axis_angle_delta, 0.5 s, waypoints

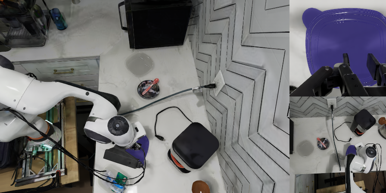R 479 -223 75, 1 0 -100, -87 49 -1, 32. Camera 528 -435 1006, 8 45 -89, 98 -21 -1

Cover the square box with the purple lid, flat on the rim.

position: -5.4 4.7 -1.6; rotation: 0.11 0.44 0.89 1.2; gripper: 3.8
